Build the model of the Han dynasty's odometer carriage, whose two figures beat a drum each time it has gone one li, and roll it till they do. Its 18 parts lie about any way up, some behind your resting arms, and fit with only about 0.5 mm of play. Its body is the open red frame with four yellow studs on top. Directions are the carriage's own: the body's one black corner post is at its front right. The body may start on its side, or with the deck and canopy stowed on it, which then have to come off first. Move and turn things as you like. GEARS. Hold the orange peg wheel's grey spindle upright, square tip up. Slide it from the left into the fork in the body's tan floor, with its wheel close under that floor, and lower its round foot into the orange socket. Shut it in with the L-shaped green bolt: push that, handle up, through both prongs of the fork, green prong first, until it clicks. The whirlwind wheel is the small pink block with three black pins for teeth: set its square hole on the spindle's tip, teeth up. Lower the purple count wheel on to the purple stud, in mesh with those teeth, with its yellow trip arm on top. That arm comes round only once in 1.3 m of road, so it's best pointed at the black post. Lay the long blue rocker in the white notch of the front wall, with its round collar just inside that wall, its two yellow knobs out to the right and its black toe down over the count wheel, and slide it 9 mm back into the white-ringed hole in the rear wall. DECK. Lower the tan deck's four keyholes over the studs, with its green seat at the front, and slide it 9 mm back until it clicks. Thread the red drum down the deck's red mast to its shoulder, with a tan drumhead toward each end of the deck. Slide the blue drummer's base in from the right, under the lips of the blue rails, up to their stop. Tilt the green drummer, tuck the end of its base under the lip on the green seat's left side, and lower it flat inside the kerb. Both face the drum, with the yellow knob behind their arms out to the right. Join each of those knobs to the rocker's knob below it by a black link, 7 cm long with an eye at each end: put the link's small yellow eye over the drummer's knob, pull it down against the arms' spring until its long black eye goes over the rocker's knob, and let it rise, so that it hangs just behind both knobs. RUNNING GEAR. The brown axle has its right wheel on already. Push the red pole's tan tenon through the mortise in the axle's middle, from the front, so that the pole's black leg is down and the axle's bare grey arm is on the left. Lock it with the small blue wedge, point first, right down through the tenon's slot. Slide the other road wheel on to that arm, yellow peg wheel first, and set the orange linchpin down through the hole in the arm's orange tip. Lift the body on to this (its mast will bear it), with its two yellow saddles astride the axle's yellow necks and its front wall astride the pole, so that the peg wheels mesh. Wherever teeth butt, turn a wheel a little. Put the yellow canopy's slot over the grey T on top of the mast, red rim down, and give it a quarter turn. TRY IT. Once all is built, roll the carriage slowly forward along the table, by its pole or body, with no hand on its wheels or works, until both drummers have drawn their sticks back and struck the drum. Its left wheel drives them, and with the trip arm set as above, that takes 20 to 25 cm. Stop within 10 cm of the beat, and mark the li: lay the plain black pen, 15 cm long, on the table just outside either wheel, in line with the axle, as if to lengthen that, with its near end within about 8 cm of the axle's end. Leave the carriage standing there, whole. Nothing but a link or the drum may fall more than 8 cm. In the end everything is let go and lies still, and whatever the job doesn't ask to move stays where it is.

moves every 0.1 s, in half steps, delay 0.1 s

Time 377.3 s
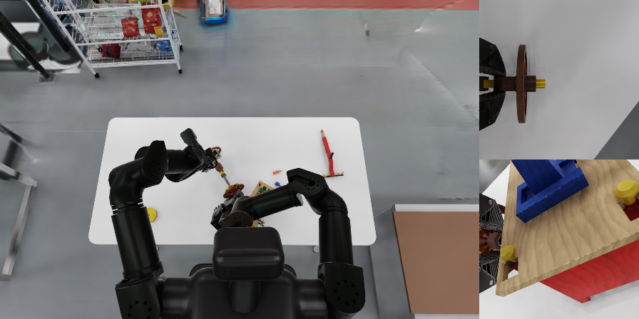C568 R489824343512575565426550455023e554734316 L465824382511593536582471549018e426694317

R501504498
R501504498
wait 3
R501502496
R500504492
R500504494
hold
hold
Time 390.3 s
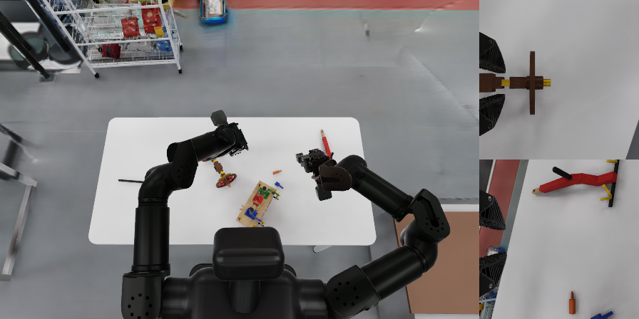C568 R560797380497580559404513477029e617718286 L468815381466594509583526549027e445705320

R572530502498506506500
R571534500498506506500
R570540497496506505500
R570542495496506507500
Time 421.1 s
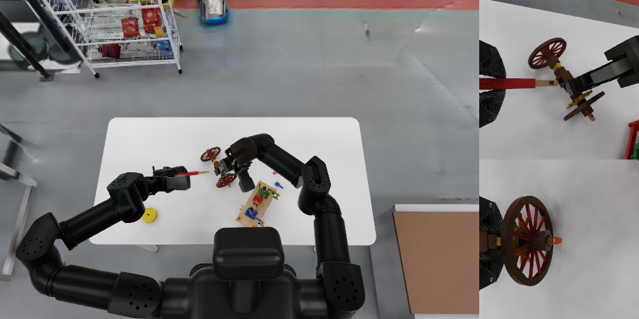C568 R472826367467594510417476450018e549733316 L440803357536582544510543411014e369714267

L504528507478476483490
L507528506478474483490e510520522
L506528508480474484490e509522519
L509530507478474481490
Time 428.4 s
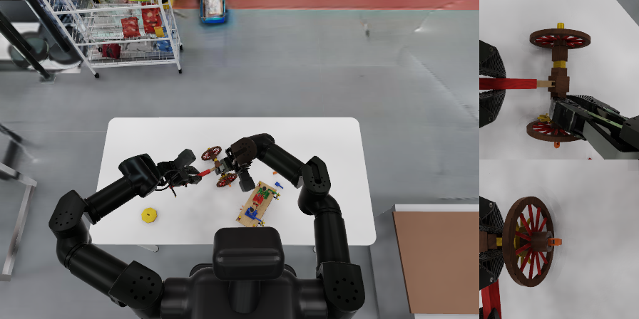C568 R472826368467594511417476450018e549733316 L451821362547584528553499415014e379724285

L508500502499494504490
R497500497 L509496505495498509490
R497500497 L510492507495502511490
R497500497 L512494510499506504490
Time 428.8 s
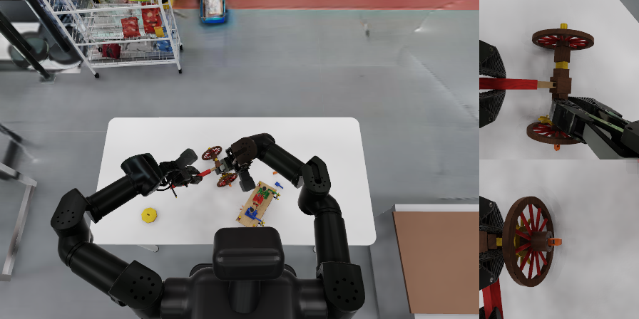C568 R473826368467594511416476450019e549733316 L451821362543586527554500416014e380724286

R497500497 L513498512501508496490
R495500496 L514502510505504489490
R495500496 L516504509510500488490
R491500493 L515500504506498493490
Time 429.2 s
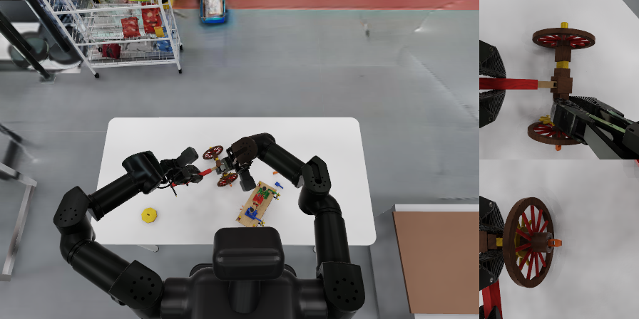C568 R474826369468594511416477451019e549733316 L452822363546585527552499415014e381724287

R490498493 L517496505502496501490
R490498493 L519494507499500502490
R490498493 L520492510
R488498492 L519492507
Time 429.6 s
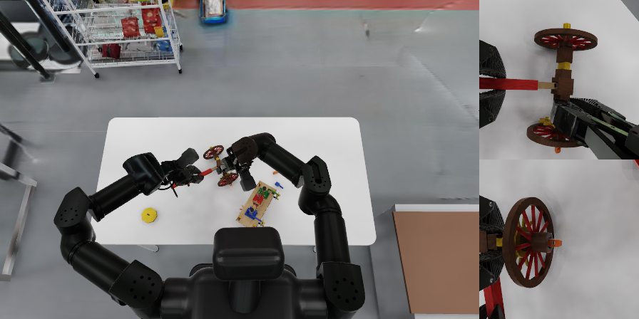C568 R474826369468594512416478451019e549733316 L453823363544586527554499416014e381725287

R486498490 L515492506
R486498490 L515492506
R486498490 L515492506
R486498490 L515490506
R486498490 L515490506
R486498490 L515492506
R486498490 L515492506
R486498490 L515492506
R486498490 L515490506
R486498490 L515490506
R486498490 L515492506
R486498490 L515492506
R486498490 L510492503
R484498489 L504492501502502499490
R486498490 L501494498
R488498492 L497496497500500500490
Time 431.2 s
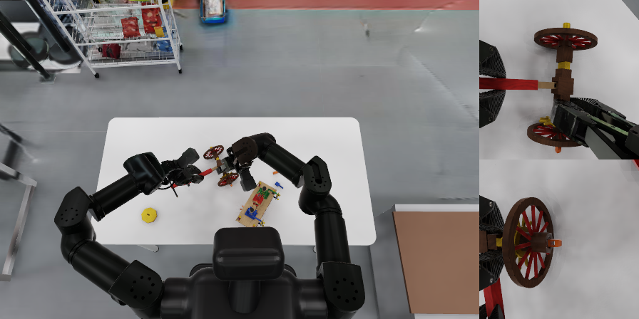C568 R474826369468594512416478450019e549733316 L452823363544586527553499416014e381725287

R489498495 L494496498
R491498495 L490498497
R493500496 L494498498
R494500498
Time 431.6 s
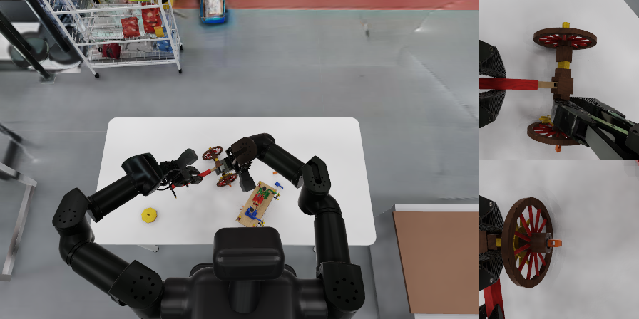C568 R473826368467594511417477450019e549733316 L451823362544586527553499415014e381724286

L499498504
L499498504
L499498504
L501498504
L501498504
L501498504
L499498504
L499498504
L501498504
L501498504
L501498504
L502496507500502506490
L504492509497504512490
L507494512501508504490
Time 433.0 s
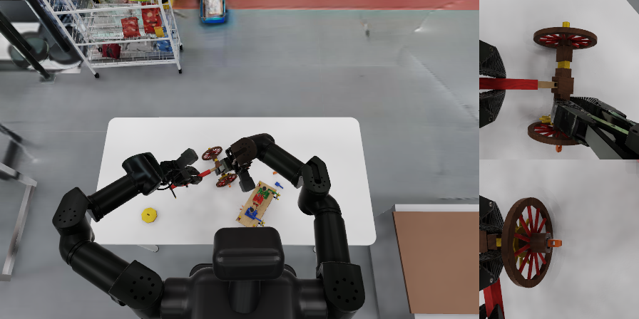C568 R472826368467594511417476450019e549733316 L451823362541588525552499415014e381724287

L506500514506508493490
L509504511508502488490
L512506508508498486490
L515500506506494493490
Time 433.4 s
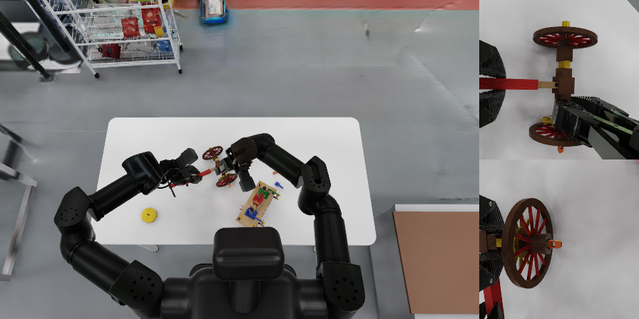C568 R473826368467594511417477450021e549733316 L451824363545585526550499414014e381725287

R497498497 L515494504502492501490
R497498497 L517486507498498508490
R495498496 L518484511497502512490
R495498496 L516486515501506504490
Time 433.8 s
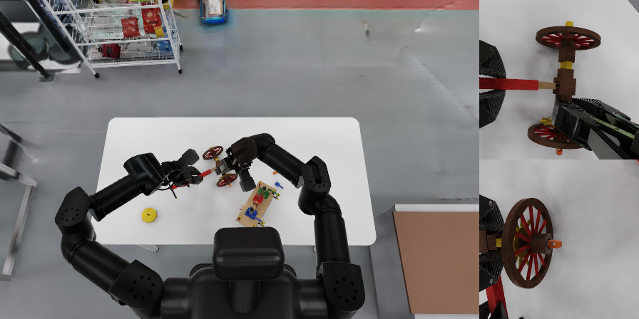C568 R473826368467594511416477450021e549733316 L452824362541587526554500416014e382725288

R495498496 L518490518504508495490
R495498496 L518492516507504491490
R495498496 L521492514507500491490
R491498493 L519490512506500495490
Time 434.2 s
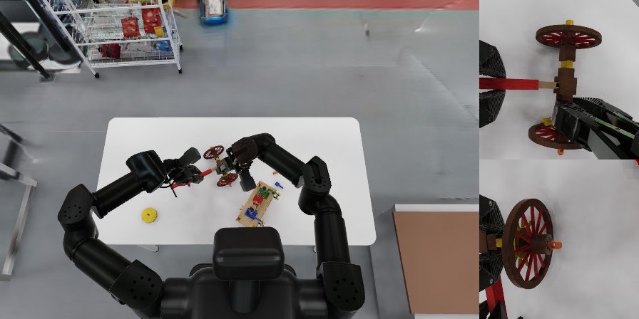C568 R474826369468594511416477450021e549733316 L452825363542587525552499414014e383725289

R491498493 L518488511
R490498493 L516488511
R490498493 L516490511
R490498493 L516490511
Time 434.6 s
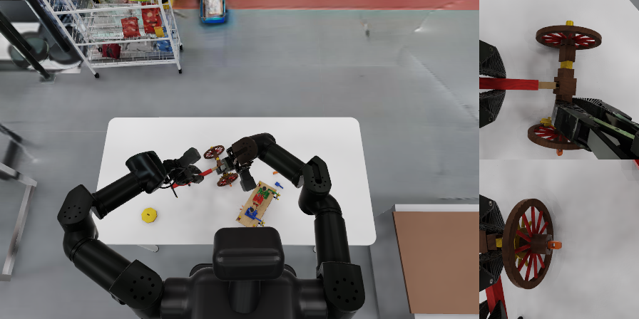C568 R474826369468594512416477451021e549733316 L452825364542587525552500415014e383725289

R490498493 L516488509
R490498493 L516488511
R490498493 L516490511
R490498493 L516490511
R490498493 L516488509
R490498493 L516488509
R490498493 L516490511
R490498493 L516490511
R490498493 L512490508
R490498493 L507490504
R490498493 L503492503502500499490
R490498493 L500494500
R491498493 L496496499
R493498496 L494496498500500500490
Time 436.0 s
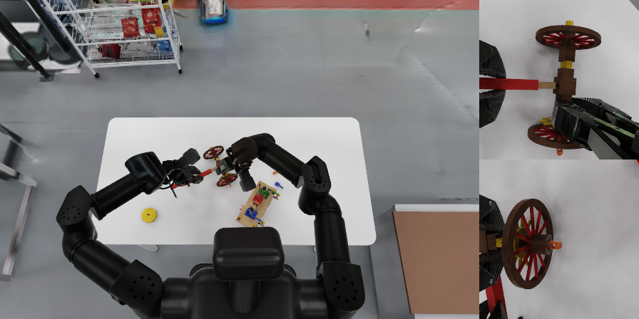C568 R473826368467594511416477450021e549733316 L452825363543587526552500415014e382725288

R497498497 L498496501
R498498499 L499496504
L501496504
L501496504
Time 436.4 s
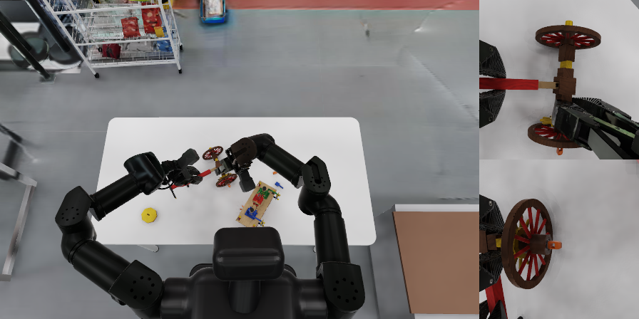C568 R473826368467594511417476450021e549733316 L451824362542587525552499415014e382725288

L501496504
L501498504
L501498504
L501496504
L501496504
L501496504
L501498504
L501498504
L501496504
L503492505498500506490
L507490506494500513490
L510494507501496504490
L514500508509492492490
L514504508511498484490
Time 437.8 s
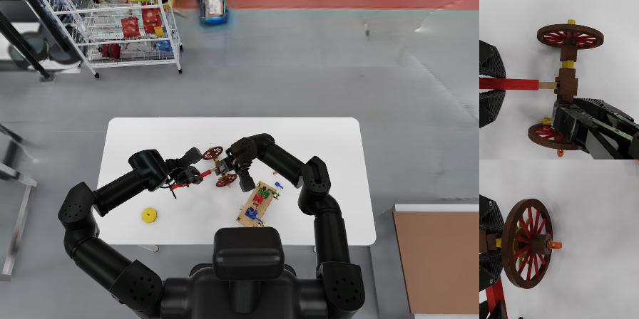C568 R473826368467594511417476450021e549733316 L451825362538589524554500416014e383725290

L511506512511504482490
R494500498 L509504513505508491490
R491500495 L507500512499508502490
R491500495 L507492510496504513490
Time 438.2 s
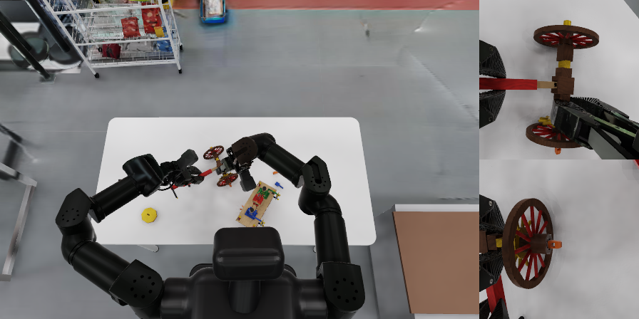C568 R474826369468594511416477451021e549733316 L453825363546585526551498414014e382726288

R491500495 L510486509495500517490
R491500495 L514490510500496508490
R493500496 L518492511506494495490
R493500496 L518494511507498491490
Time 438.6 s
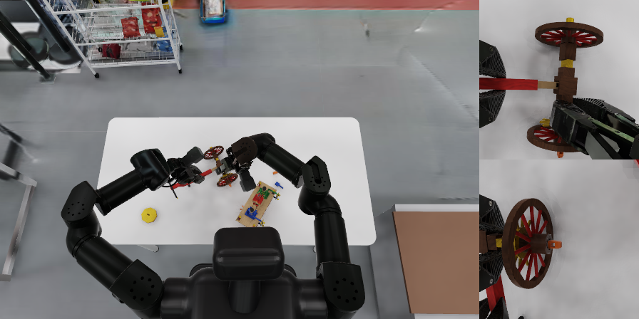C568 R474826369468594511416477450021e549733316 L453826363539589524554500416014e385725291

R493500496 L519494514507502491490
R493500496 L518494511506504495490
R490500493 L516494511503502497490
R490500493 L514494508
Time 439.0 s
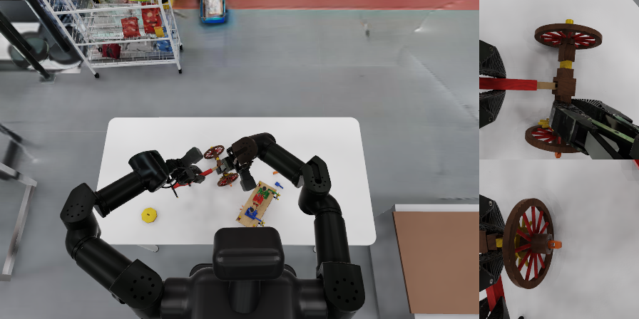C568 R474826369468594511416477451021e549733316 L453826364541588525553499415014e384726290

R490500493 L514494508
R490500493 L514492508
R490500493 L514492508
R490500493 L514494508
R490500493 L514494508
R490500493 L514492508
R490500493 L514492508
R490500493 L514494508
R490500493 L512494508
R490500493 L514492508
R490500493 L509494507
R490500493 L505494504
R490500493 L501494502
R490500493 L498496499502500501490
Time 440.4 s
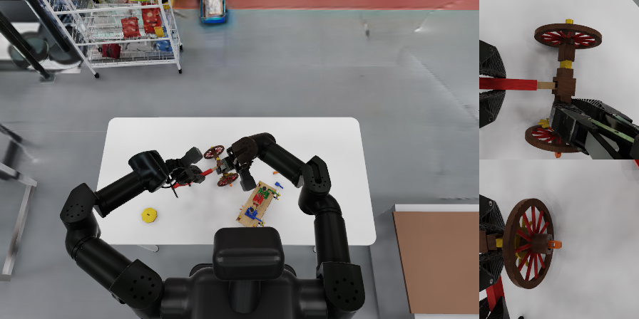C568 R474826369468594511416477450021e549733316 L453826364541588525553499415014e384726290

R491500493 L496496499
R493500496 L492496498
R495500496 L496496501
L499496504
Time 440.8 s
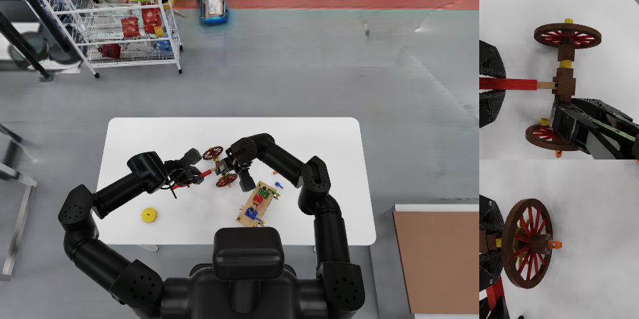C568 R473826368467594511417476450021e549733316 L452826363541588525553500415014e383726289

L501496504
L501496504
L501496504
L500496506
L502496507
L503496505
L503496505
L502496507
L502496507
L503496505
L503496505
L505502506504498493490
L507508506508498488490
L504502507503502497490
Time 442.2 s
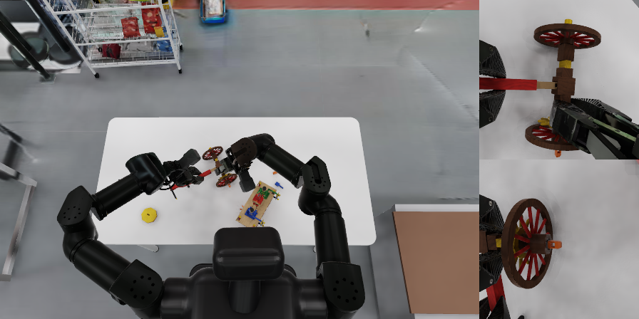C568 R473826368467594511416477450021e549733316 L453826363545585528554499416014e383726289

R496500499 L502498509498508508490
R495500496 L504492509494504515490
R495500496 L506488508493496517490
R497500497 L513490506500492508490
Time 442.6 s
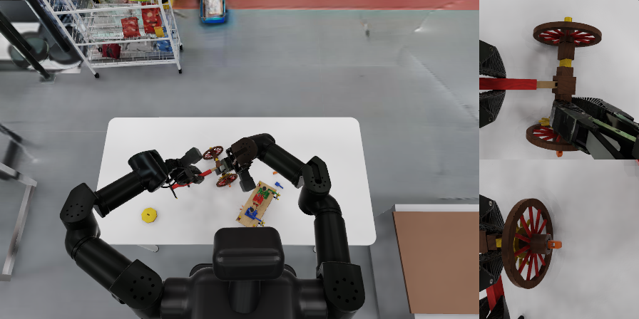C568 R473826368467594511416476450021e549733316 L453826363539589523552499415014e384726290

L515494506505492497490
R497500497 L514498508507496490490
R495500496 L514498510508500488490
R495500496 L514500510510502488490
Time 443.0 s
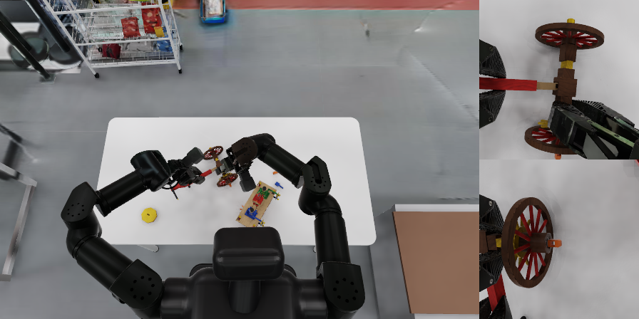C568 R473826369467594511416477451021e549733316 L453826363538589525556499417014e384726291

R493500496 L514502510510502488490
R491500493 L512500510504506495490
R490500491 L510498509499508502490
R490500491 L512494510498504506490
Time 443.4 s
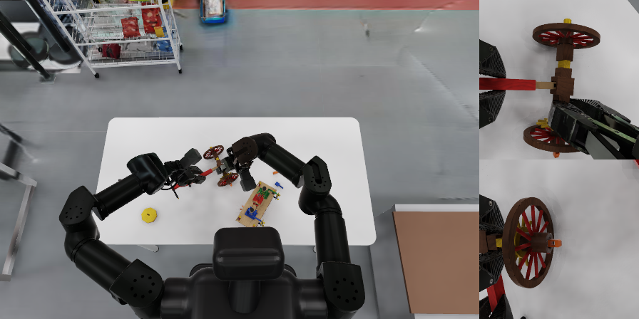C568 R474826369468594512416477451021e549733316 L454826364543587526553499415014e383727289

R490500491 L514492510500498506490
R490500491 L512494508
R490500491 L512492508
R488500490 L512492508
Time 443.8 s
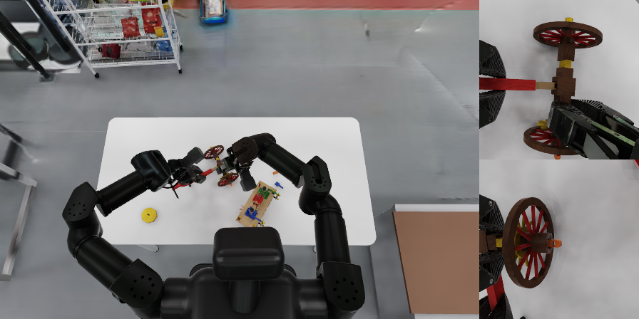C568 R474826369468594512416477451021e549733316 L454827364539588525555500416014e385727291

R488500490 L512492508
R488500490 L512492508
R488500490 L512492508
R488500490 L512492508
R488500490 L512492508
R488500490 L512492508
R488500490 L512492508
R488500490 L512492508
R488500490 L512492508
R488500490 L512492508
R488500490 L507494506
R488500490 L503494503
R488500490 L499494502
R490500491 L498494499502500499490
R493500494 L498494499500498500490
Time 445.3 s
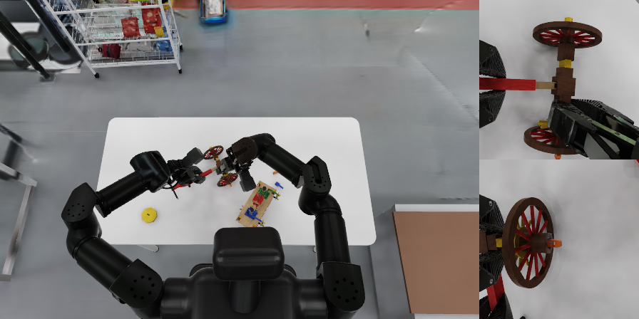C568 R473826369468594511416477450021e549733316 L454827363540588526554500416014e384726291

R495500496 L496496501
R497500497 L497496503
L499496504
L501496504
